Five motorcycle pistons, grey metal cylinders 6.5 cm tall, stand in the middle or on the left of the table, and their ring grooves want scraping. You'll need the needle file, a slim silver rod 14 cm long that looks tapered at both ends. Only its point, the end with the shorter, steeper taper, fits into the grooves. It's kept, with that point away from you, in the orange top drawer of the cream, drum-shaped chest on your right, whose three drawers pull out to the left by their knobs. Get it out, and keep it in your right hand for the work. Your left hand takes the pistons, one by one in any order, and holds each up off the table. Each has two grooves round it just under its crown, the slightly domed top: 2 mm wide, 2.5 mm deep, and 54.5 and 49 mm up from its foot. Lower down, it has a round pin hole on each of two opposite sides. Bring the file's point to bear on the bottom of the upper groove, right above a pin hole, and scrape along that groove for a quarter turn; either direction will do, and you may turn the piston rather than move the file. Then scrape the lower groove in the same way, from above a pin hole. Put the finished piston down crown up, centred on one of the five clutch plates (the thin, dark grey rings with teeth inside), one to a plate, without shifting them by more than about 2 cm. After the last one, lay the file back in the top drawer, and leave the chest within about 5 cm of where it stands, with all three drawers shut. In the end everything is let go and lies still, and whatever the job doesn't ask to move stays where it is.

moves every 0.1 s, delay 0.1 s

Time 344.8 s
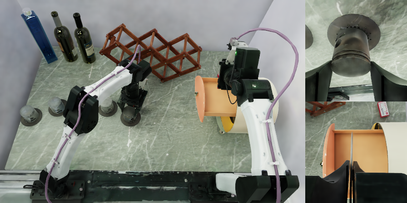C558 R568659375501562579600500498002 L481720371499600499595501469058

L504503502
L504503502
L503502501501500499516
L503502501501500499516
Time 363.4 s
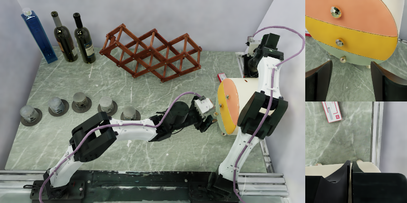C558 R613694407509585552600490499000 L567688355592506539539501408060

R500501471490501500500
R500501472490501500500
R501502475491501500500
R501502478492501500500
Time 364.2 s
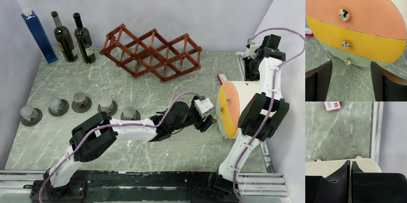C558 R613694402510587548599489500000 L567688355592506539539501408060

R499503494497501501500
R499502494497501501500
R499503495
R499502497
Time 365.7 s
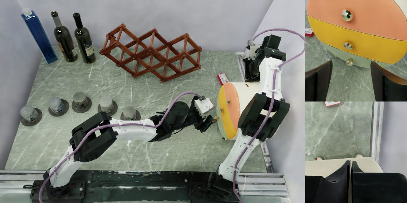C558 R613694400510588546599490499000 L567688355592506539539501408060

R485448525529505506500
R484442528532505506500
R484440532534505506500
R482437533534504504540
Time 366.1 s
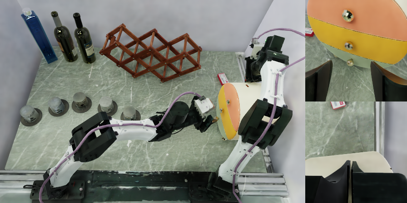C558 R609687397509584553599494492000 L567688355592506539539501408060

R481432533535503503540
R478428530534502501540
R475426526532500500522
R472426523531499499518
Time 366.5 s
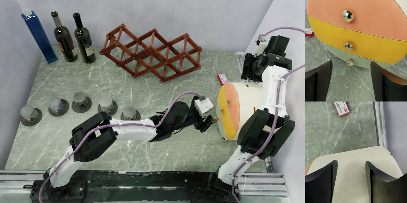C558 R606677394512577563599498484046 L567688355592506539539501408060

R470427522529498498509
R473434521527498498500
R477438521525499498500
R484450523522499498500
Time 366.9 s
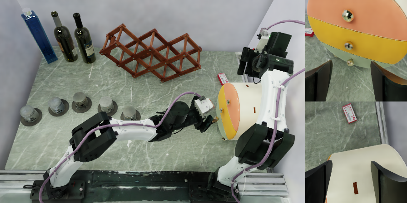C558 R600665391512569571599499483060 L567688355592506539539501408060

R488459526520499499500
R491464528519498499500
R492466528519498499500
R491466529519497499500
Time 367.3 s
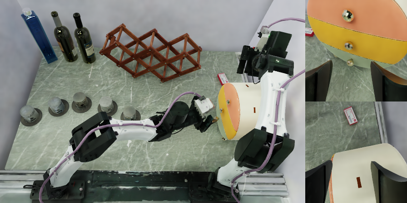C558 R598662390514567572598499482060 L567688355592506539539501408060

R491466529519497499500
R493466528518497499500
R497467526518498498500
R501470523516499498500
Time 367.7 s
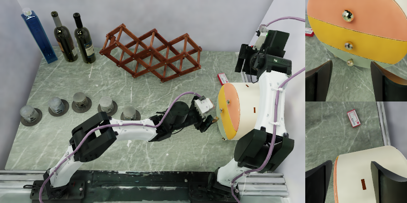C558 R596661392513566574598501482060 L567688355592506539539501408060

R502473520514499497500
R502477517512498497500
R502482514509499497500
R502486510507499498500
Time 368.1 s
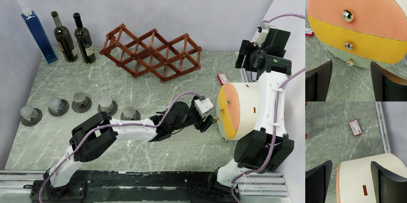C558 R596657395513559579599502483060 L567688355592506539539501408060

R502489507505500498500
R502493504503500499500
R501495502
R501498500
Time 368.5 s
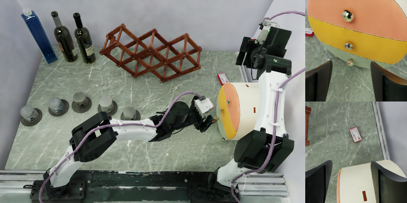C558 R596654397513555583599501483060 L567688355592506539539501408060

hold
R500502499
R500503499
R500503499
R500503499
R500503499
R500503499
R500503499
R500503499
R494506497495496493460 L488494495
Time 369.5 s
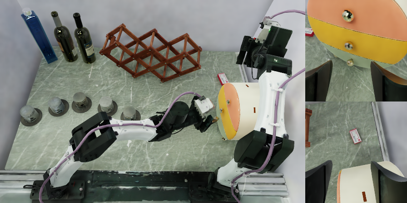C558 R597653398513554583599501484060 L567688355592506539539501408060

R488510495490493486460 L477488490
R478515492484488476460 L456478483
R474518489479485467479 L442459477
R476523487476484461484 L430441481501498497500
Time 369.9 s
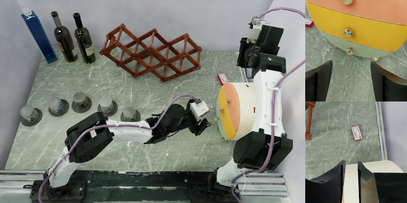C558 R589654397512558581599489493009 L560691351591512539539501408060

R480527485474484458500 L425435489501496497500
R486534485472484456500 L421445501499493500500
R489537485471485455500 L418463509496491505500
R495544486472486455500 L417478512494490510500
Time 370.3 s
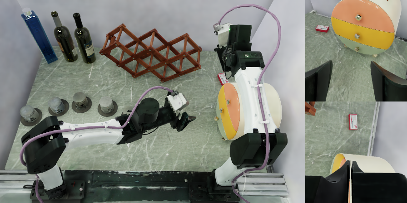C558 R577659394518567572588456519000 L538667348590505543543501410060

R499552486473486456500 L417487512492490512500
R507564487473488458500 L417489509491491513500
R511567490476489461500 L418491507490492513500
R512565495479489464500 L423494505489493514500
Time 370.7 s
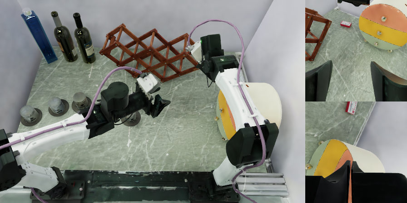C558 R572673390532573560562435545000 L512654355583510555556501417060

R511563497482489465500 L429492503489494513500
R510560499483488466500 L446493500491497511500
R509560499484488467500 L459498496493499509500
R509556499485489469500 L478506492494502507500
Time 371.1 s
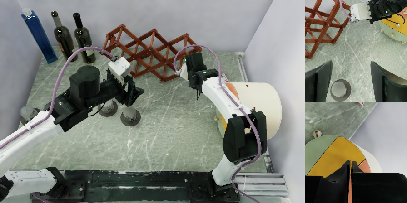C558 R572692388546572552535431564000 L491647360575519563565500424060

R510552498486489470500 L490511492495503506500
R515539498490492476500 L497509493497504504500
R521528497493495482500 L499504494499503502500
R525517498496499487500 L499500496
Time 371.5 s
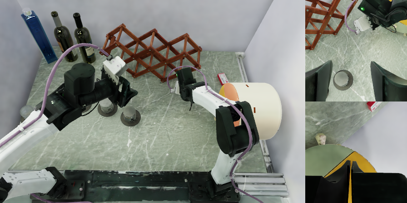C558 R573707388554567550511435575000 L487649359574526562565499424060

R526512498498500491500 L499499497
R528511496497502492500 L499499497
R527511494496502493500 L499498498
R524510494495502494500 L499498498
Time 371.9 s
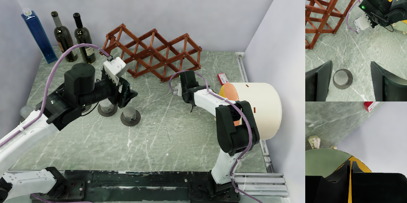C558 R577708390556564553507433574000 L487649358575527561563499423060

R522510495495502494500
R522511494495502495500
R521512493494502495500
R522513493494502495500
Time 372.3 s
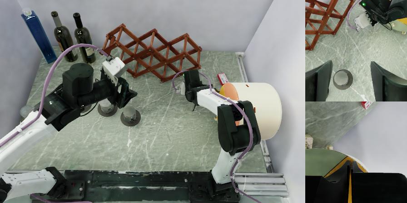C558 R580707392556563554506432573000 L486648358575526560563500422060

R524514492494502496500 L500502501
R523514490493503495500
R521515488493503495500
R518515486493504495500
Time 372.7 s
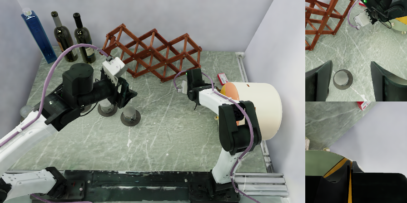C558 R581707394555563555505432573000 L486648358575526560563500422060

R517515486493504495500
R518515485493504495500
R518515486493504495500
R516514486493504495500
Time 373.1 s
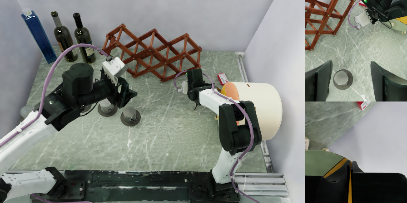C558 R582707394555562555504432573000 L486648358575526561563500422060

R514512487493504496500
R510508489495503496500
R506503492497503497500
R503499495498502498500
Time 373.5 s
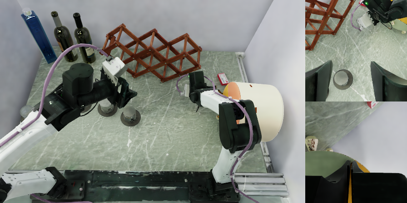C558 R585711391558564551504435576000 L486648358575526561563500422060

R502497497
R501496498
R501496500
R500495501
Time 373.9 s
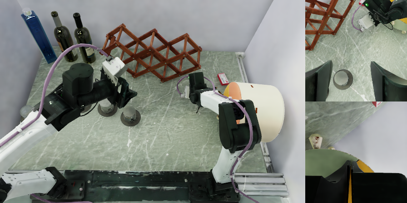C558 R586712390559565549504438578000 L486648358575526561563500422060

R500495502
R500495503
R499495503
R499495504
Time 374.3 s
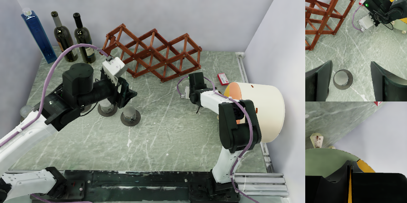C558 R586712389559565548504438578000 L486648358575526561563500422060

R499495504
R489492502
R479488501
R466480495502500500540
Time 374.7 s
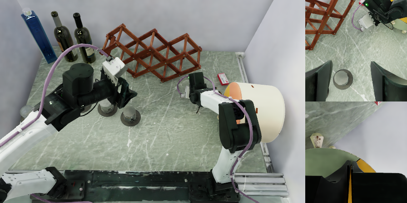C558 R586711389560565548505438578000 L486649358575526561563500422060

R457474490502499500540
R444471486501497502540
R439468481501496504522
R447470481501497506518
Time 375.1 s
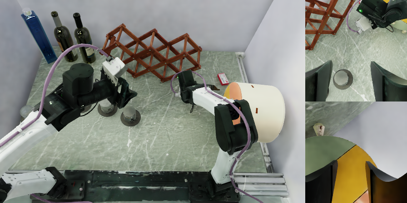C558 R576704386564561547503437578046 L486649358575526561563500422060

R458476481501498506509
R474488485499499506500
R483496490499499506500
R487500495499498506500
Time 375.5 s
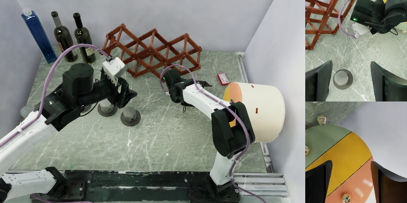C558 R567697382565560547503436576060 L486649358575526560563500422060

R486501498500496506500
R485501501500496507500
R484501502500495507500
R486501502500496507500
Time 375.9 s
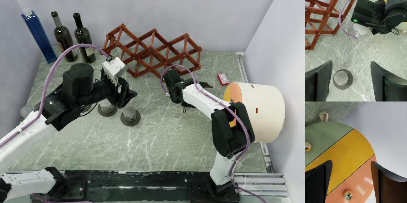C558 R567696381566560546504436577060 L486649358575526560563500422060

R488502502500496506500
R492502502500497505500
R495503501499498504500
R497503502
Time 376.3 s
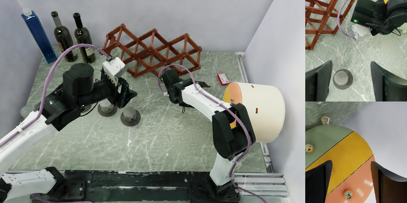C558 R564696381562562548504436577060 L486649358575527560563499422060

R499502502
R500501502
hold
hold
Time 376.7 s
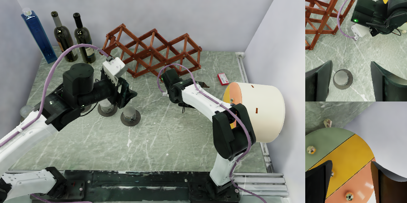C558 R563697381560564549505436577060 L486649358575527560563499422060

hold
hold
hold
hold
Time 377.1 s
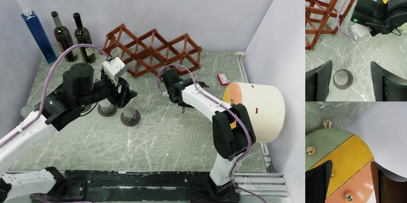C558 R563697381560564549505436577060 L486649358575527560563499422060

hold
hold
hold
hold
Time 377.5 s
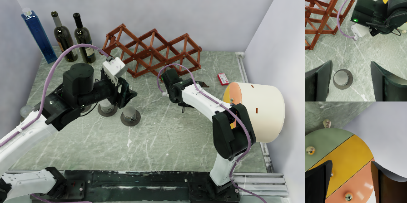C558 R563697381560564549505436577060 L486649358575527560563499422060

hold
hold
hold
hold
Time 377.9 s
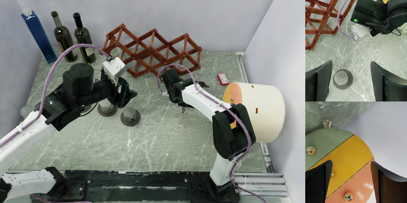C558 R563697381560564549505436577060 L486649358575526561563500422060

hold
hold
hold
hold
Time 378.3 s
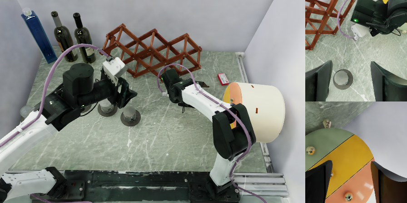C558 R563697381560564549505436577060 L486649358575526561563500422060

done
